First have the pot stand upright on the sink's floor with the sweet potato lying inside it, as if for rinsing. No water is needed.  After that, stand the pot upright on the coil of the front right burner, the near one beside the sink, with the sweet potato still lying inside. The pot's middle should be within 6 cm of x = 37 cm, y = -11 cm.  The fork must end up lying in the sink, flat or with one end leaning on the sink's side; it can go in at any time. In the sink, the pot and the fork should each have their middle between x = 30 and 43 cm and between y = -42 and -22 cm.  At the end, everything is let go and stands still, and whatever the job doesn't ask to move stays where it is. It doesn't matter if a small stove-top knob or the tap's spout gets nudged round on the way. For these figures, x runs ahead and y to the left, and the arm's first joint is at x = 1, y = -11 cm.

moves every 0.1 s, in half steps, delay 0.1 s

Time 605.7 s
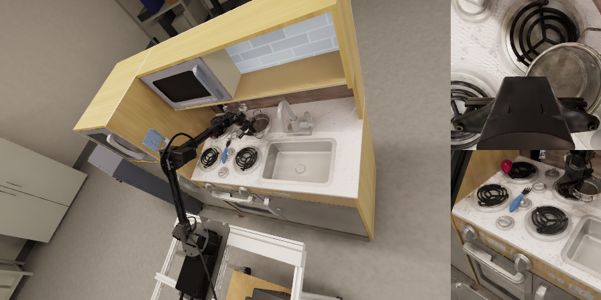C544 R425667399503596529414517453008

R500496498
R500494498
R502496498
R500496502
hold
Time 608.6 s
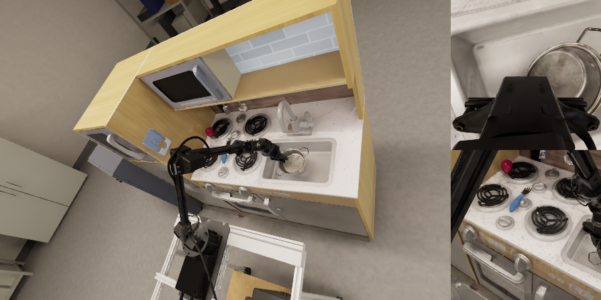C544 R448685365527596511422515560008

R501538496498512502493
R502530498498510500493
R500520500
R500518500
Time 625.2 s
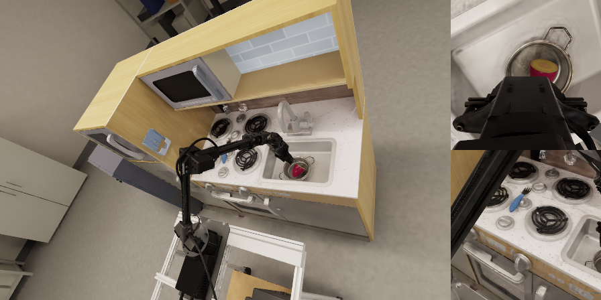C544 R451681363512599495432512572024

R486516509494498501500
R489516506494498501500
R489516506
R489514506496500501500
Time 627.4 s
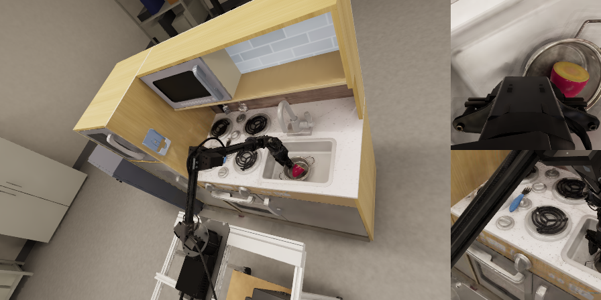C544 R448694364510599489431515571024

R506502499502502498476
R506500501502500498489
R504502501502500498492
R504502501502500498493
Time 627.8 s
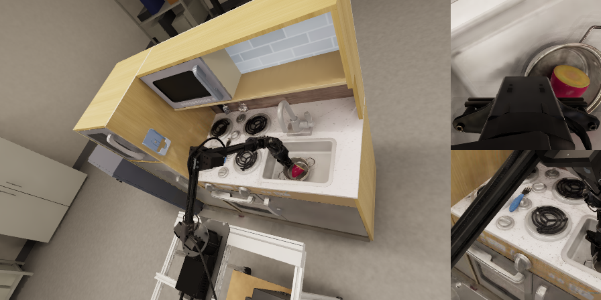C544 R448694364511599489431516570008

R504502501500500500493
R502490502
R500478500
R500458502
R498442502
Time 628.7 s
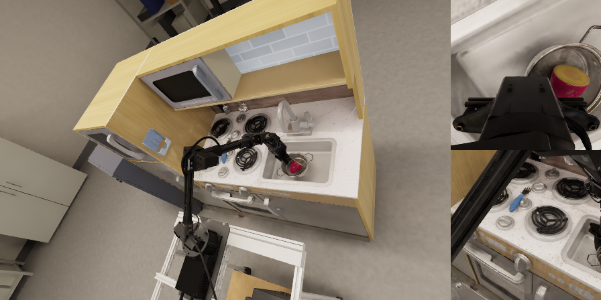C544 R449687365512599490431516571008

R498492500
R498494498
R500494498
R500496500
hold
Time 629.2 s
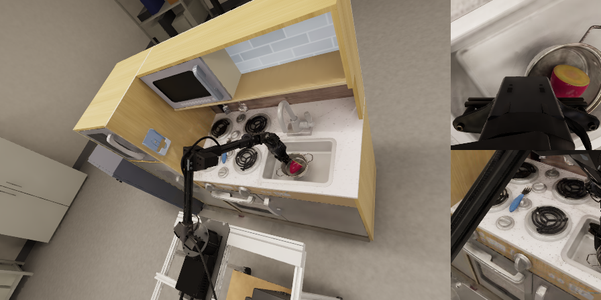C544 R449686364512599489431516571008

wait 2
R493478503
R489454506
R468438518503496496493
R452430527503494496493
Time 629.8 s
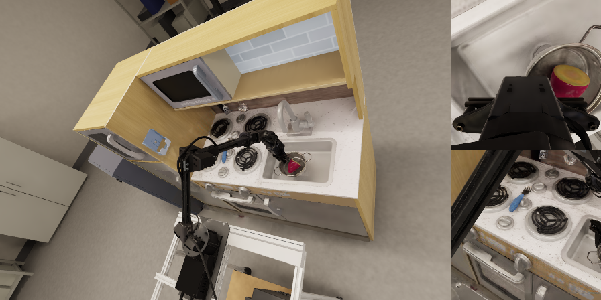C544 R448681364512599488432517571008

R436442534500490498493
R433452539501488496493
R452474527501492496493
R450476524500492498493
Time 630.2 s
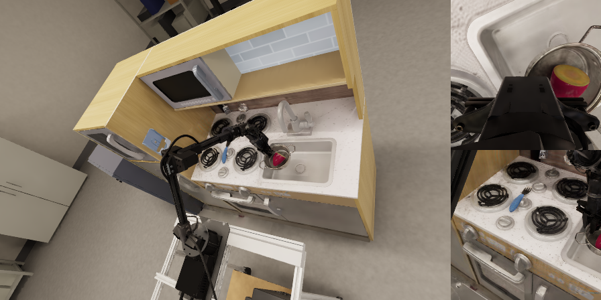C544 R436670369513599489428517567008

R441474527498492498493
R459480520498494498493
R452480525498490498493
R444478525498492498493
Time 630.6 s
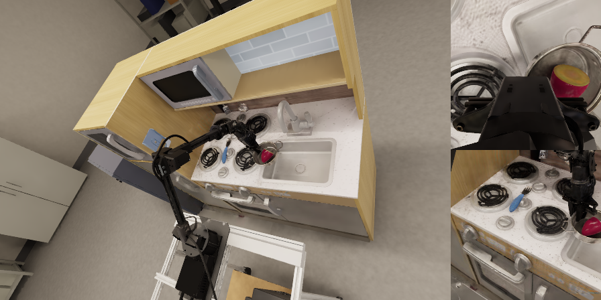C544 R428667373514598488426518565008

R435482529499492496493
R428490534499488496493
R424502533498488498493
R430510530498490498493
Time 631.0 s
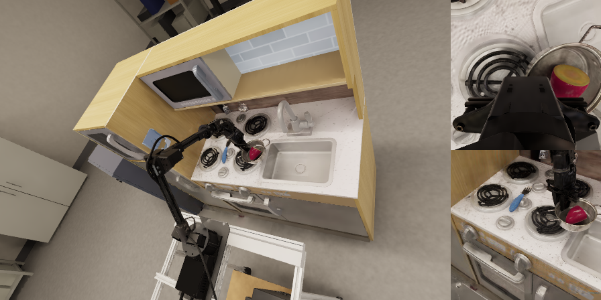C544 R415664378516598488424520562008

R453510519498492498493
R462518515498492498493
R470524514
R473526513
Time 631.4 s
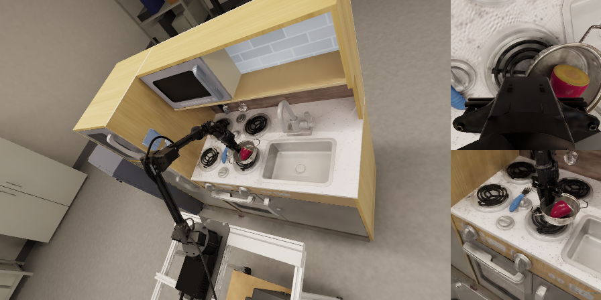C544 R408666380517598487422522559008

R475522513
R481518512
R487518512
R492518509
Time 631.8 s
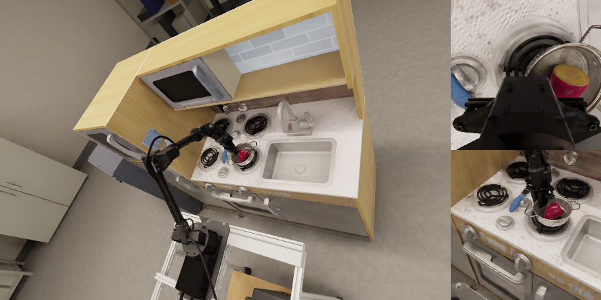C544 R404669381517598486422522558008

R494518507
R495520505
R494520507
R494514507500498500519
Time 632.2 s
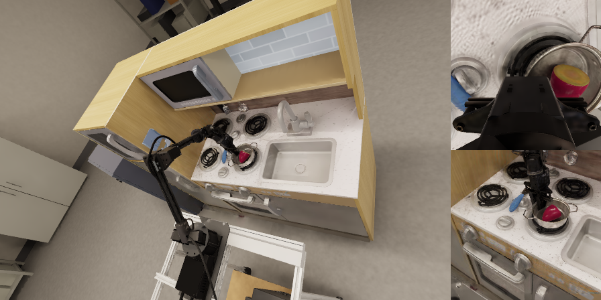C544 R403672382517598486422522558008

R499510506500498498519
R499506506502498498514
R497506504
R499506504
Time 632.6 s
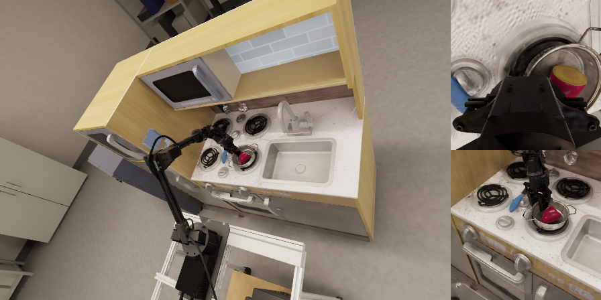C544 R404672382518598487421522558025

R499506504
R498506502
hold
hold
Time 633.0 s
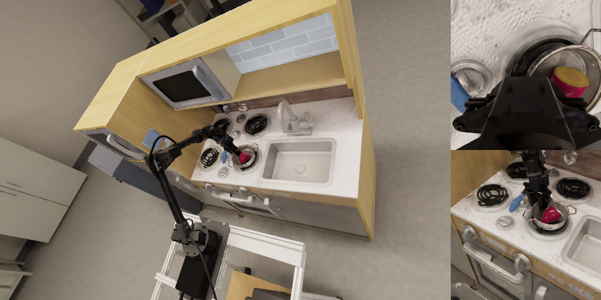C544 R403673382518598487421522558025

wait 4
R493480503502498502500
R491462502503494505500
R474452499508484510500
R462440496516476513500
R446458497519472516506
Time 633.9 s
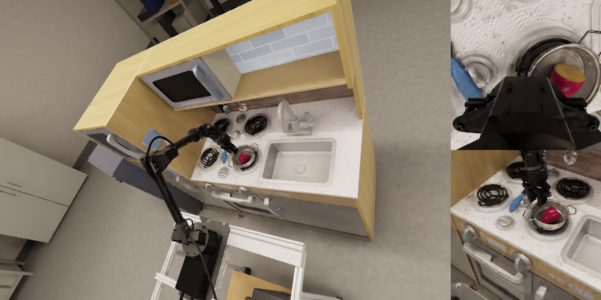C544 R400666383514599494416515551025

R436480501519472516506
R457492499510480510500
R465506499509484508500
R467516501512482511500
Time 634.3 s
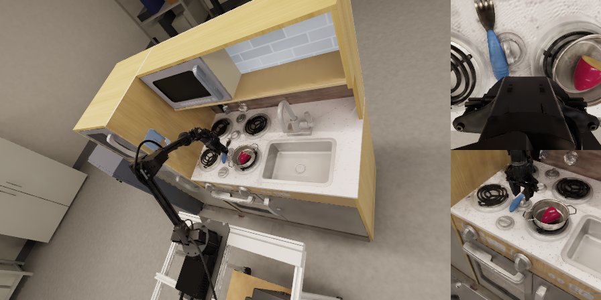C544 R391665384506600506408503539031

R470518498508484510500
R476516497507488508500
R484516499503492505500
R490514498502494502500
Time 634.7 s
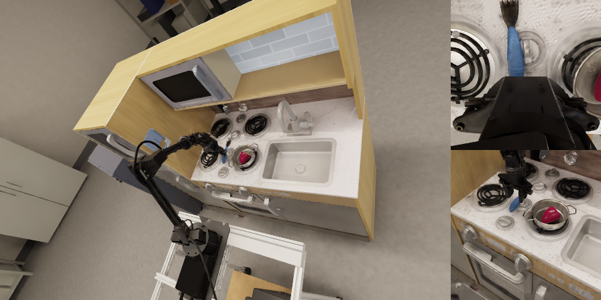C544 R386667384501599512405497531031

R492514500502494502500
R492516498501494504500
R493516496501496504500
R493518496500496502500
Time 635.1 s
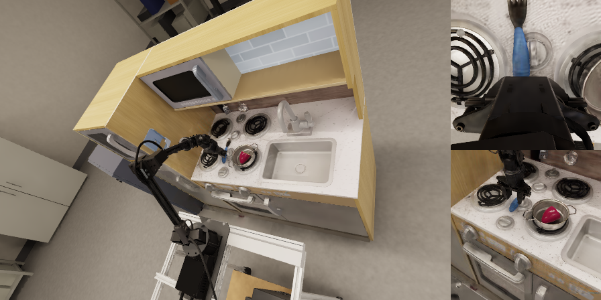C544 R385670385499599515404495528031

R495512497
R495506497
R498502498
hold
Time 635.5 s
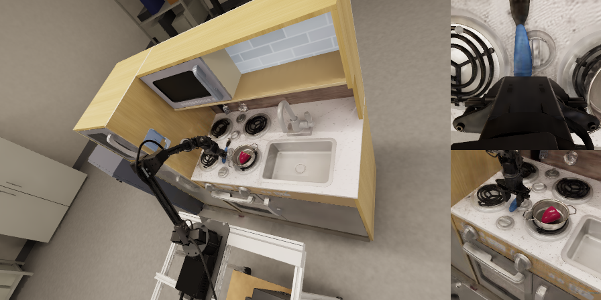C544 R385671384499599514404495527031

hold
R498514500
R499526504
R499530504
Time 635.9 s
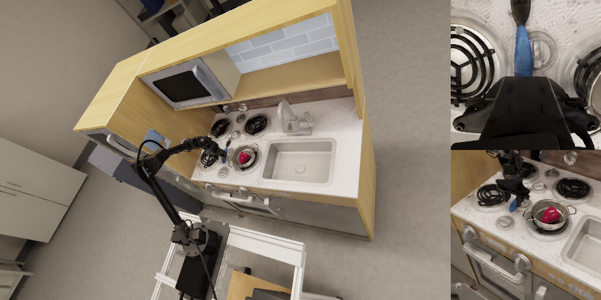C544 R385674384498599514404495527031

R497530504
R497520504
R499512506
R499504506502500502469
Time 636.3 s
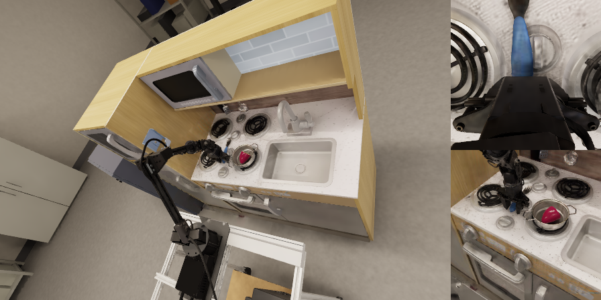C544 R384679384498599512404495527031

R499502504502498500469
R501500504502498500479
R502500502502500500479
R501500504502500500479
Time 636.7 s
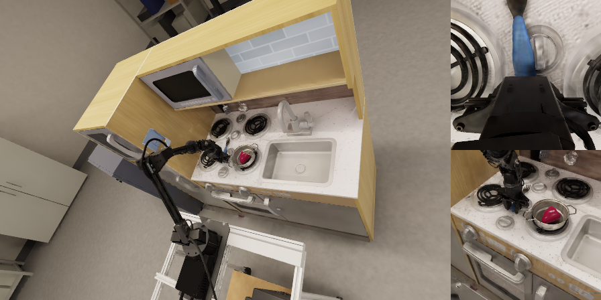C544 R384679384497599512404494527022

R502488502
R504476501
R504456499
R505442497
R504456499
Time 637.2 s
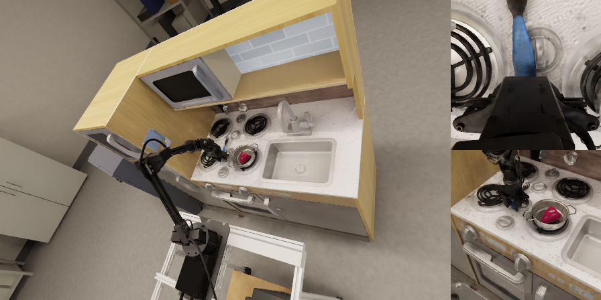C544 R384673385497599514404494526022

R504480499
R503494495
R501496494
R501496494
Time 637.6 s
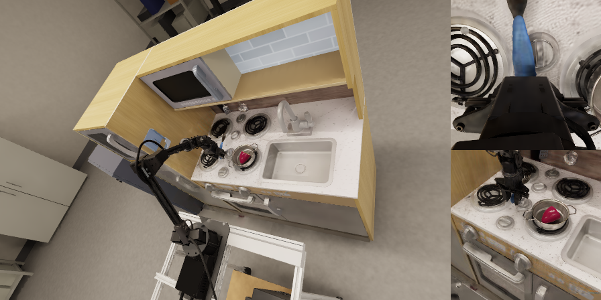C544 R384671385497599515404493526022

R501494496
R500496498
R500498498
hold
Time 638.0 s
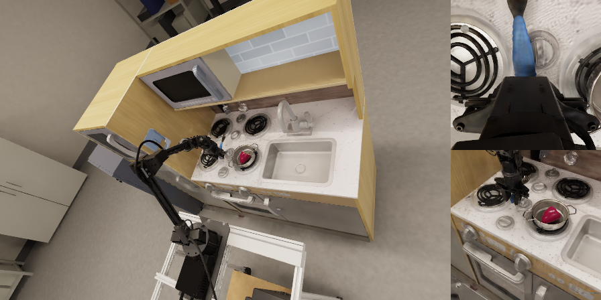C544 R384671384497599514404493526022

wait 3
R515482495500504500490
R533464489500506500490
R550456486502516498490
R569458484502530498490
R551474488502524500490
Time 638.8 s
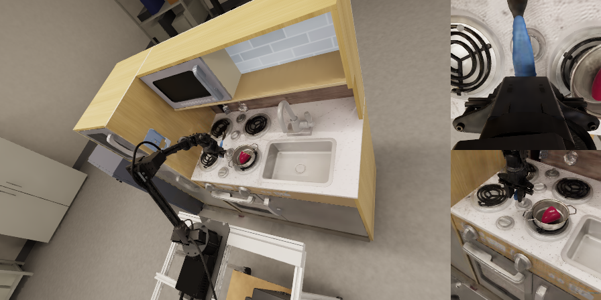C544 R390664382498599514406493533022

R553482489502528500490
R561482482500538500490
R572482478500544498490
R575482481500542498490
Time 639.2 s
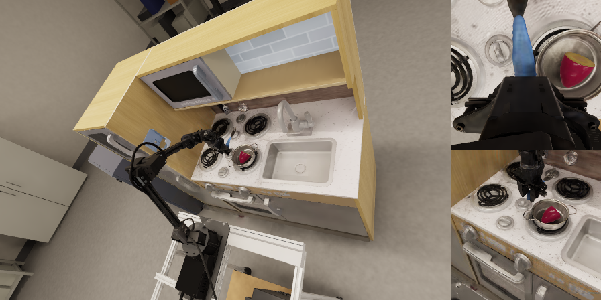C544 R400660379501599515415493553022

R576488479500542500490
R578492478500544500490
R578500478500544498490
R578506478500544498490
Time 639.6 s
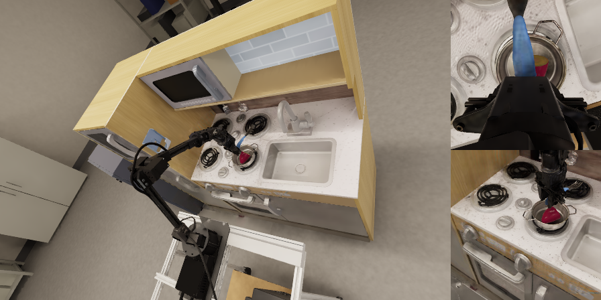C544 R413659374504599512433493574022

R574514479502544498490
R574520477500544498490
R573532474500544500490
R570538476500544500490
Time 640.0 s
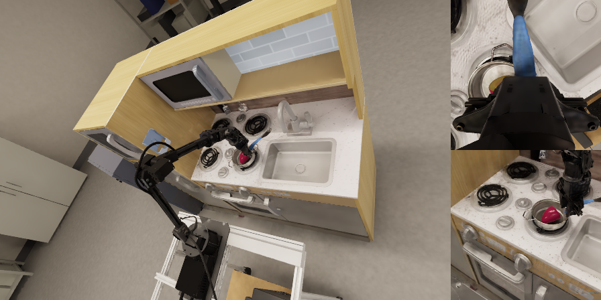C544 R426661370507599511457493590022

R566542475500542500490
R565546475500542498490
R561550474500544498490
R556552475498542500490
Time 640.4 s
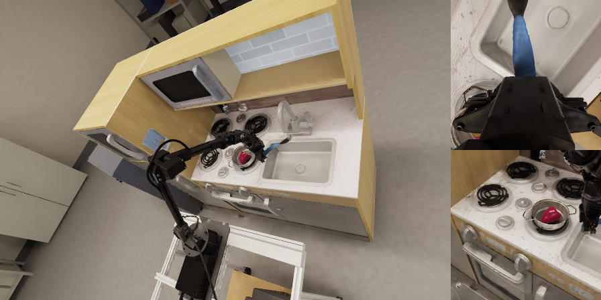C544 R435668366510599509481493598022

R554556477500542500490
R552560478500542500490
R546564475498540500490
R543562480500538500490
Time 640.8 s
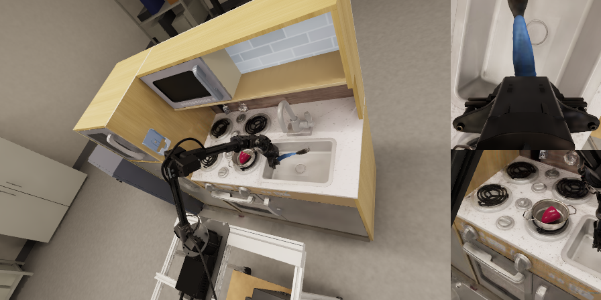C544 R446679362513599505513493599022

R528546485500526500490
R521540488500516500490
R516538493500512500490
R515538495500512498490
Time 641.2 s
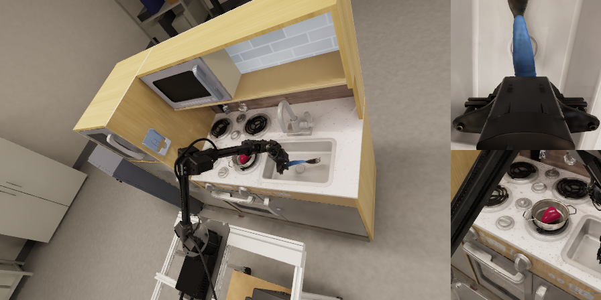C544 R449686360512599504525493597022

R513534495500508498490
R513526497500508498490
R509522498500506500490
R507522497
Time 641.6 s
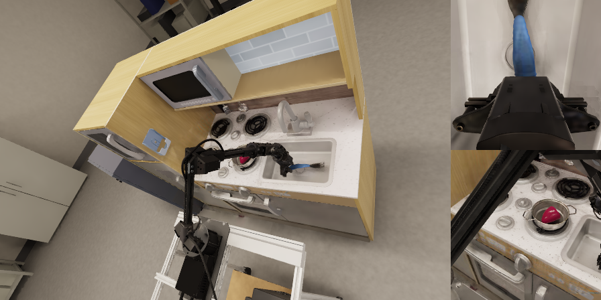C544 R451691359513599502530494595022

R507522497
R506520499
R506518499
R506512501502502498514
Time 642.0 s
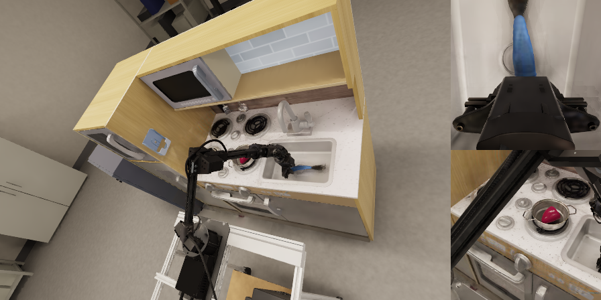C544 R451694359512599502530494595022

R504508499502504498514
R506504501502502498511
R504504501
R504504501
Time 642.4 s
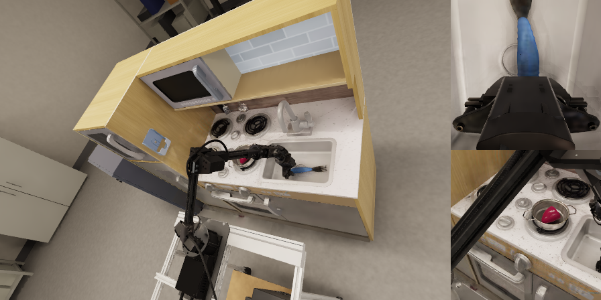C544 R451695359513599503530494595034

R504504501
R502506498
R502502498
hold
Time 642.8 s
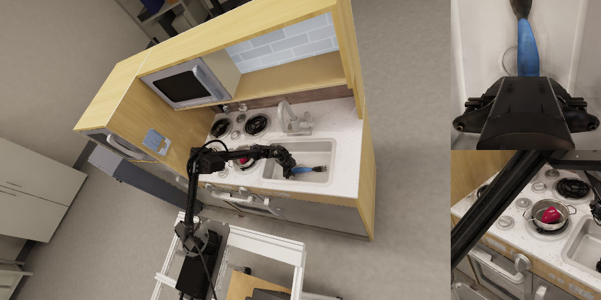C544 R452695359513599503531493595034

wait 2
R500488500
R500476500
R498448500500500500517
R500424500500500500517
R497418493500500498509
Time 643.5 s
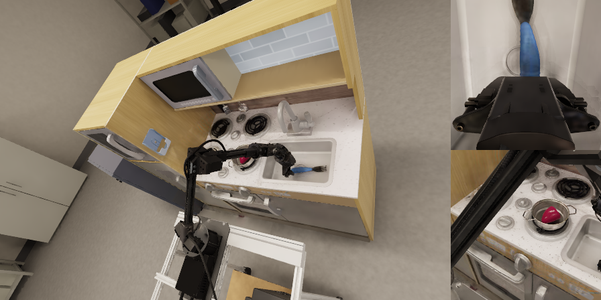C544 R452688359514599503531493595049

R493424486
R490428480
R490428480
R494452489
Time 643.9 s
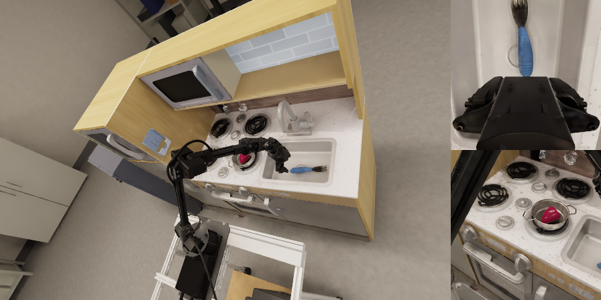C544 R451675356515599503532492594050

R497480495
R496496497
R495498497
R495498495
R495498497
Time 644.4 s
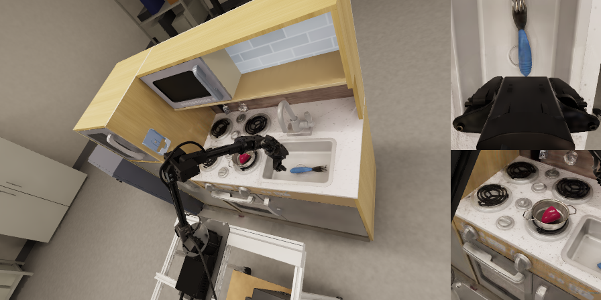C544 R451672356515599504532491594050

R498498498
hold
hold
hold
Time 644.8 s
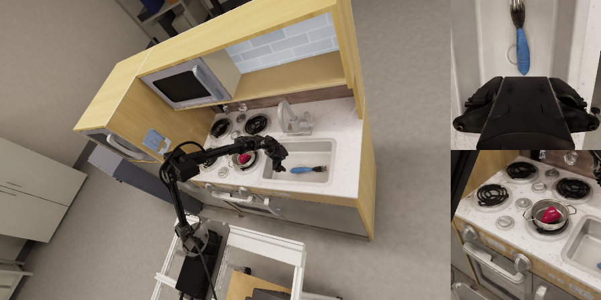C544 R451672356515599504532492594050

hold
hold
hold
hold
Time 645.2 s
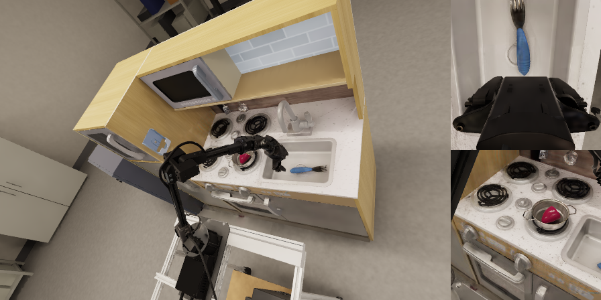C544 R451672356515599503532492594050

hold
hold
hold
hold
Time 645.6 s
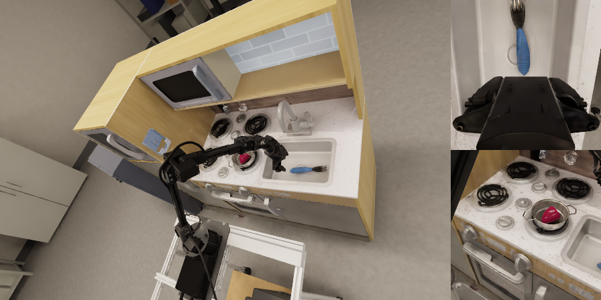C544 R451672356515599503532492594050

hold
hold
hold
hold
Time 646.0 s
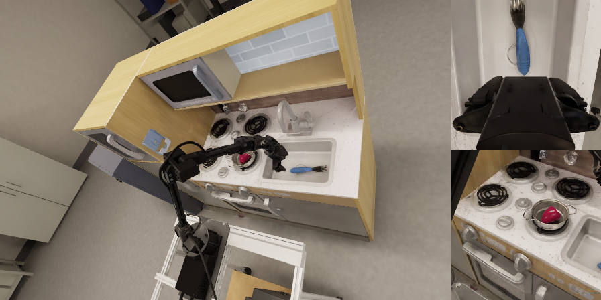C544 R451672356515599503532492594050

done
